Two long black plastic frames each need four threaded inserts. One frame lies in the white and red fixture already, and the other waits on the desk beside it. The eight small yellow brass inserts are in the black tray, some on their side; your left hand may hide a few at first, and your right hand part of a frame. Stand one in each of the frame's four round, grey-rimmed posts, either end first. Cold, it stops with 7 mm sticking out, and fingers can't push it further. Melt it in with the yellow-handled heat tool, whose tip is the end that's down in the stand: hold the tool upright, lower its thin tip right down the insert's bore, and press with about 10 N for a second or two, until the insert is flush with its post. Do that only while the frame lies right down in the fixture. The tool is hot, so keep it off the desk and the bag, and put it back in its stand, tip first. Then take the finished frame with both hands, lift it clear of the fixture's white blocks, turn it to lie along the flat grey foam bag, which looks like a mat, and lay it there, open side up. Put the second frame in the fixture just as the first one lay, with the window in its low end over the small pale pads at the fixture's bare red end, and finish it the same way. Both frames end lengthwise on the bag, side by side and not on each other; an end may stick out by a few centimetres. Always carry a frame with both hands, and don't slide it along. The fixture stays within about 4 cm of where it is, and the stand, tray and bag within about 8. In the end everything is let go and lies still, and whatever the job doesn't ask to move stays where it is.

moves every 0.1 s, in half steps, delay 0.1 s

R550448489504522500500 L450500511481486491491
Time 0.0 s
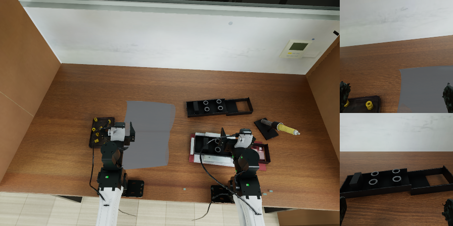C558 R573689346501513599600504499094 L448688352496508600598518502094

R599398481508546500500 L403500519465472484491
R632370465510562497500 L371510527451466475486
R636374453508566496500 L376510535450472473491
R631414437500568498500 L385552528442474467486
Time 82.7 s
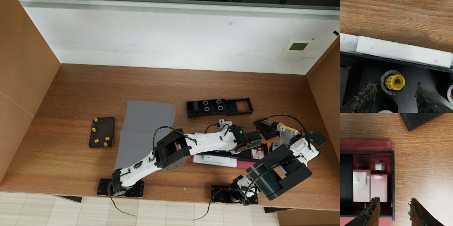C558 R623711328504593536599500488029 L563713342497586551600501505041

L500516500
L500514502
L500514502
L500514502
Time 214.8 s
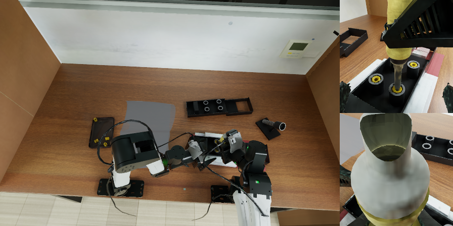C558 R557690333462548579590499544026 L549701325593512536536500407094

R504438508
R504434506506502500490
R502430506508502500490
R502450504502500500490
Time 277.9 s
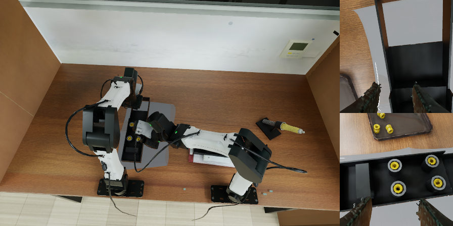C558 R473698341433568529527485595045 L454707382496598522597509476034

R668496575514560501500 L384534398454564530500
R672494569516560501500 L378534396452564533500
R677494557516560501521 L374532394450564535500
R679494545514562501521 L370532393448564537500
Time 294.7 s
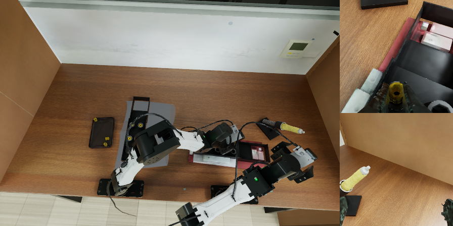C558 R626671310587522544545499411093 L581715339579557522527500404017

L498502498498500502514
L496502506
L496502506
L496502506
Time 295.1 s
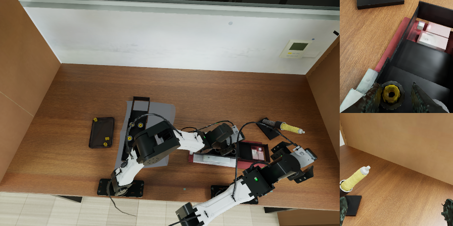C558 R626671310587522544545499411093 L581715338579557521526499403032

L496502506
L496502506
L496502506
L496502506
L496480506
L494458506
L494450506
L500442508502498494500
L517418511507500482500
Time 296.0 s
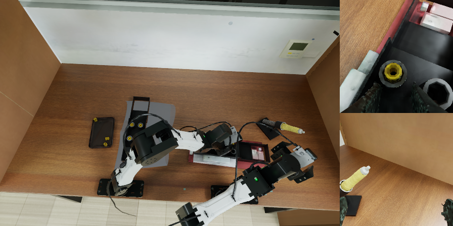C558 R626671310587522544545499411093 L577718337573566520527499404032

L519406511507500480500
L497400510505496482500
L479392511505490480500
L435388515503476482500
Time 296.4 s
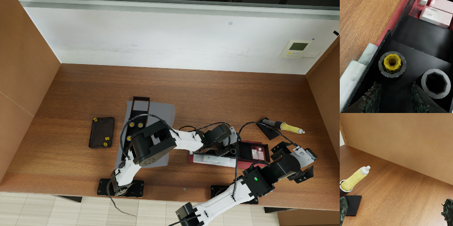C558 R626671310587522544545499411093 L573717336571568519527499404032

L399386521501464482500
L375390527499454484500
L370396533501450484500
L374400533501450484500
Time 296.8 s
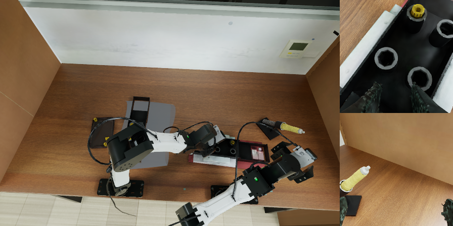C558 R626671310587522544545499411093 L549712335562573529545497411032

L371410531501450484500
L373416531503450482500
L373420529503450482500
L373428529503450484500
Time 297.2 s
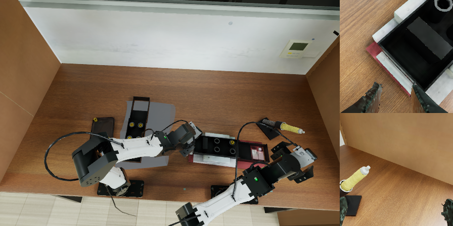C558 R626671310587522544545499411093 L521709336548578539566497425032

L373434529505450484500
L373442529507452484500
L371448529507454486500
L371454529507456488500
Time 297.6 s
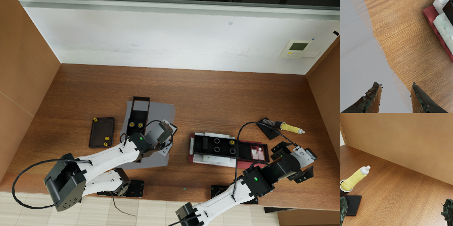C558 R626671310587522544545499411093 L494708337532583547585497447032

L373460527507458490500
L375466525507464490500
L377472523510468491500
L379478522510472495500
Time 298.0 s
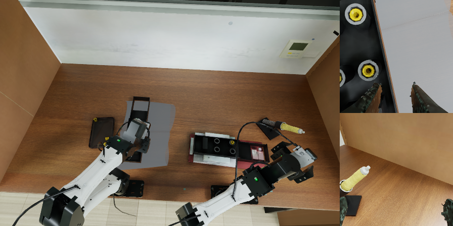C558 R626671310587522544545499411093 L466710338513586549597498477032

L379484522512478499500
L375486529512480501500
L371490531512484505500
L370498533513486509500
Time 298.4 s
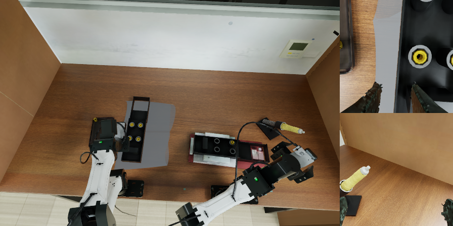C558 R626671310587522544545499411093 L442715337500589545600498504032

L366504533513486511500
L400514533513494511500
L434520534515500511500
L466500534519506511500
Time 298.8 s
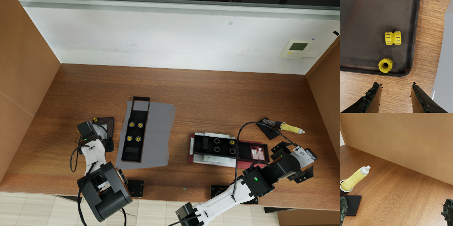C558 R626671310587522544545499411093 L425724337494592540599500515032

L478478535519506509500
L480462539520506509500
L480458543522504509500
L478456543523504511500
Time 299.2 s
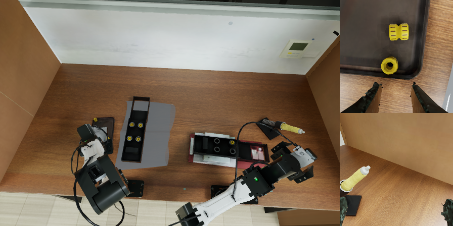C558 R626671310587522544545499411093 L425727336495592538599500514032

L478456543523504511500
L482460535519504509500
L485466529514502507500
L487474523510500505500
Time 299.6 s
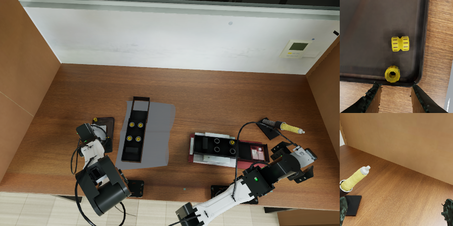C558 R626671310587522544545499411093 L424724340493589545599501513032

L493484514506500504500
L496492508
L498496504
hold
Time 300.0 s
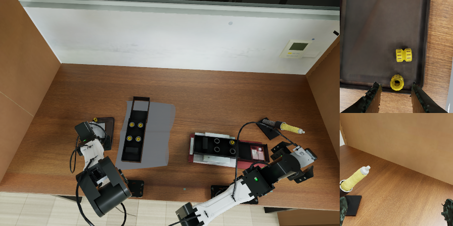C558 R626671310587522544545499411093 L422722341492588547599503513032

hold
hold
L500514502498500496500
L500530504494500492500
L504542500487500489500
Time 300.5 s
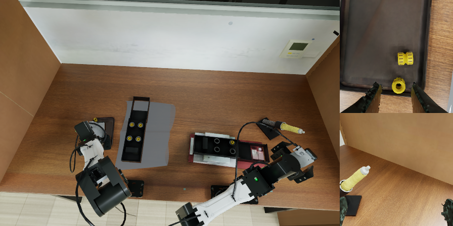C558 R626671310587522544545499411093 L422723343492588547599502513032

L506542494487500489500
L504526496492500494500
L504514496496500496500
L504510496496500496469
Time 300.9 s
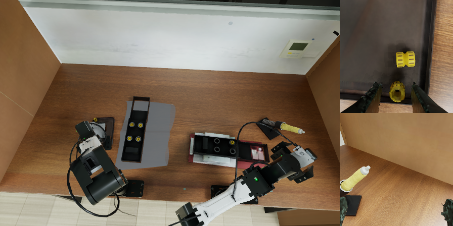C558 R626671310587522544545499411093 L422727342495590544599500512032

L504508496496500496469
L504508496496500498487
L504508496498500498487
L504508494498500498487
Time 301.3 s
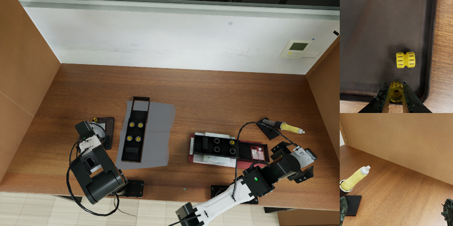C558 R626671310587522544545499411093 L422727343495590544599499512014

L504508494
L504508494
L504508494
L504508494
L496472502500500500490
L491438513502500502490
L489428515506500504490
L487430517510500507490
L526430507508510506490
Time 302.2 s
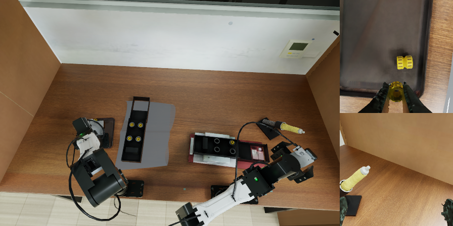C558 R626671310587522544545499411093 L422720343496590542599499512014

L558420505506518506490
L597402511510532507490
L619396512513536509490
L636408503510538507490
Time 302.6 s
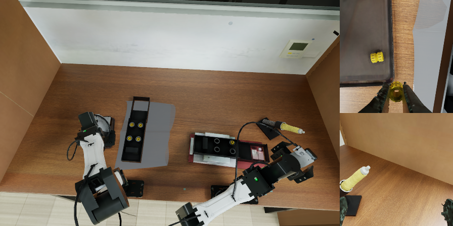C558 R626671310587522544545499411093 L438708342504590543600499492014

L640418497508536506490
L640430491504532502490
L642438489502530502490
L642444489502528502490
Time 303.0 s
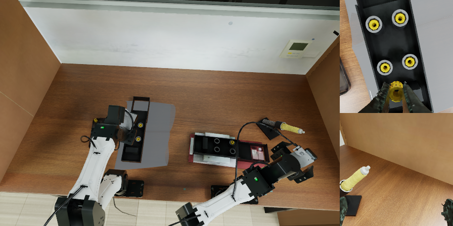C558 R626671310587522544545499411093 L466696340518589541592500461014

L642450491502528502490
L642460491500528504490
L644464490502530504490
L648468490504534502490
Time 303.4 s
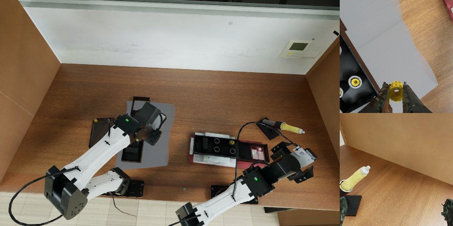C558 R626671310587522544545499411093 L493691337526591532579499438014

L650472492506538502490
L654478494506540502490
L656484492506544502490
L658492492506546502490
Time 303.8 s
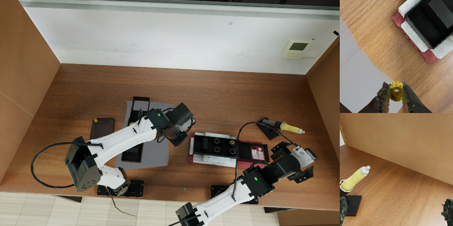C558 R626671310587522544545499411093 L516689334531592525564499423014

L660498488504550502490
L659506486504554500490
L659510484504556500490
L657518482504558500490
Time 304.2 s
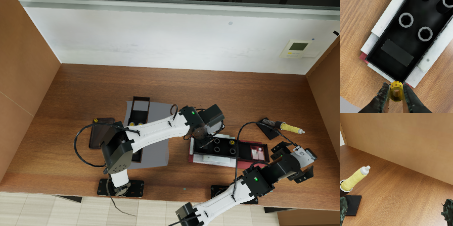C558 R626671310587522544545499411093 L546692333535592516539501408014

L657524478502558500490
L627554473498554508490
L603576471497548512490
L567576476499534510490
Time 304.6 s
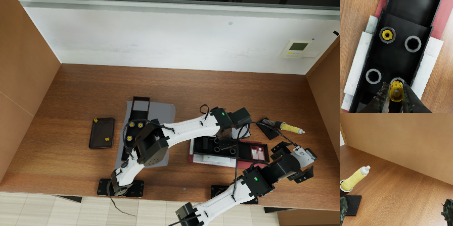C558 R626671310587522544545499411093 L569702330534594505514500401014

L545562484500520502490
L526526491502512498490
L514500493502506496490
L508494494
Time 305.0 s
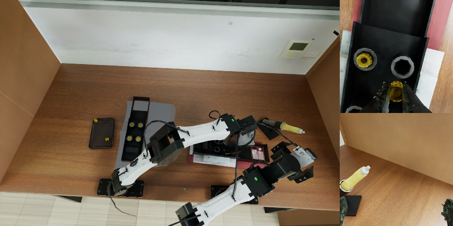C558 R626671310587522544545499411093 L574710329532595501507499400014

L508494494
L508494494
L506494494
L506494496
L506494498
L504496500
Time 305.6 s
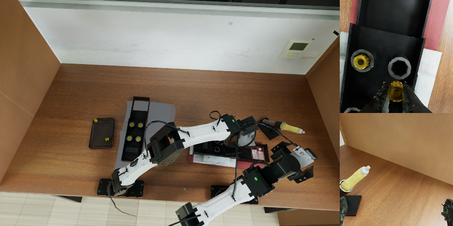C558 R626671310587522544545499411093 L574710328533594501506499400014

hold
hold
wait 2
L512508497498502496490
L526514497496504492490
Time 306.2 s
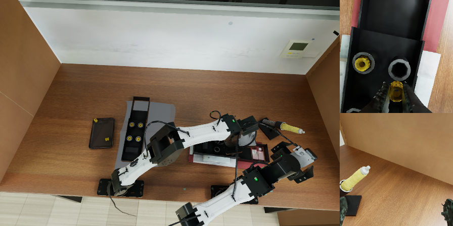C558 R626671310587522544545499411093 L575709328534594502505500400014

L520522495496504494490
L510526495496502500490
L502522496
L498524496
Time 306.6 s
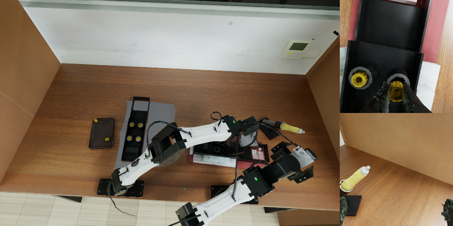C558 R626671310587522544545499411093 L578712328537593500504498400014

L498518498
L494514496
L494518496
L494518498
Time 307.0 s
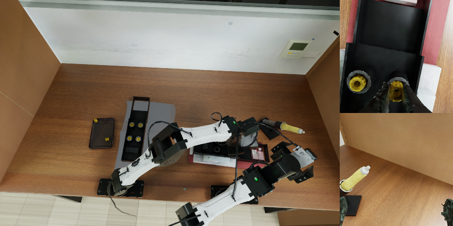C558 R626671310587522544545499411093 L579713328538593499503498400014

L494524498496500506490
L494530498496500506490
L494530498496500506490
L494530498496500506490
L494530498496500506490
L494530498496500506490
L494530498496500506490
L494528498496500506490
L494518500
L494508500
L494508500
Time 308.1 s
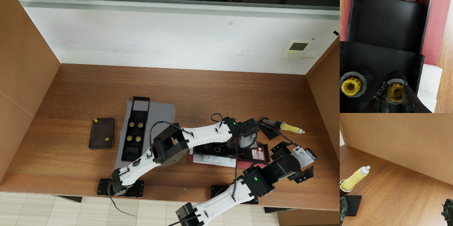C558 R626671310587522544545499411093 L579715328537593498503497400014

L494508500
L494508500
L494508500
L496508498
L496508498
L496508498
L496508498
L496508498
L496508498500500502519
L496506498500500502519
L496506500500500502515
L496504506
L496504506
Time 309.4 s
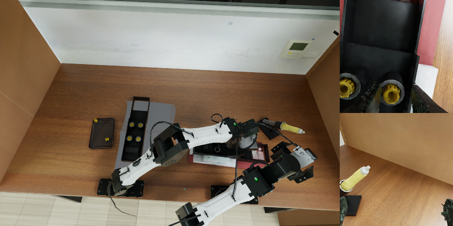C558 R626671310587522544545499411093 L579715326537593497502495400032

L496504506
L496504504
L496504504
L496504504
L496504504
L500474506
L502446508504498498500
L506438508504498496500
L510430507503498490500
L514428505503498488500
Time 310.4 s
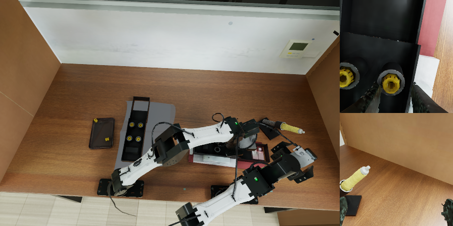C558 R626671310587522544545499411093 L576716326529596497503495400032

L514424505503500486500
L489416517505490482500
L459410524507482480500
L412400537507470480500
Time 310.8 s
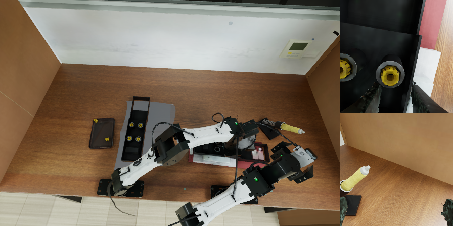C558 R626671310587522544545499411093 L571717326526597496505495400032

L389384552511460477500
L377376561513454473500
L361396559511450481500
L367410559513450479500
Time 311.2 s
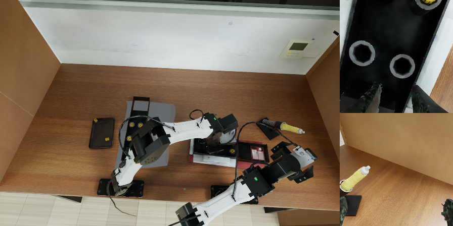C558 R626671310587522544545499411093 L548711332526596504525497403032

L369414555513450477500
L369416557515450477500
L369420557515450477500
L369428557517452479500
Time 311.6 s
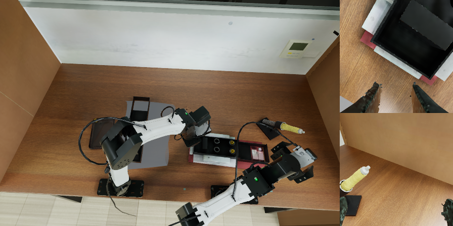C558 R626671310587522544545499411093 L525709339524596512546499411032

L367434557517454479500
L367438557519454481500
L365444557519456481500
L367450555521458483500
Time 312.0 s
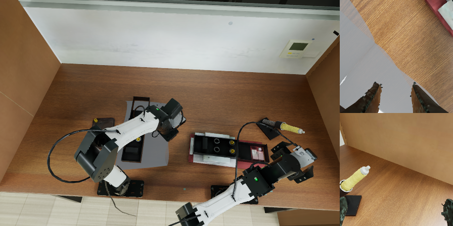C558 R626671310587522544545499411093 L497707347520596521571500430032

L365454555521462485500
L367458553521464487500
L369460553521466487500
L369460557525468489500
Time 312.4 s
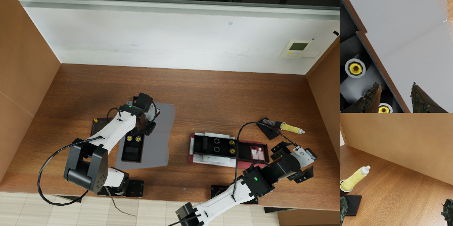C558 R626671310587522544545499411093 L470708355514595527588501452032

L369458561527468489500
L365456567530470492500
L363458569528470495500
L360460573528470497500
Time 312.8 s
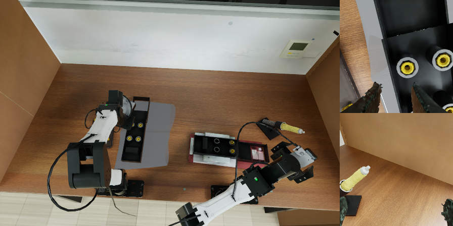C558 R626671310587522544545499411093 L445711362508594534597501475032

L354450584532470498500
L350450586532468500500
L348458582530468502500
L357484562522466501500
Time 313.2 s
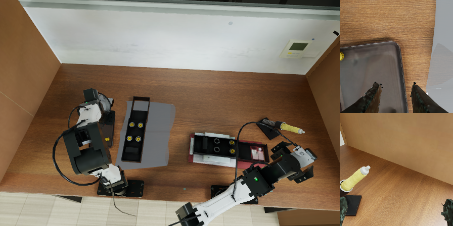C558 R626671310587522544545499411093 L421715370500593538600501497032

L364504547516466499500
L400510541518474499500
L426504546520482503500
L456472544522492505500
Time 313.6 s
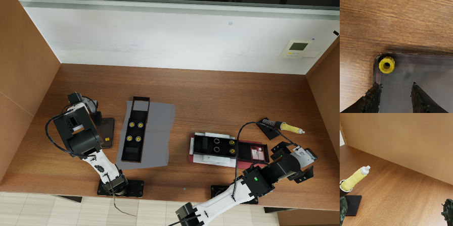C558 R626671310587522544545499411093 L405726372496593535599500511032

L472454540522496505500
L476438539522496505500
L478438539522496505500
L480438537522498505500
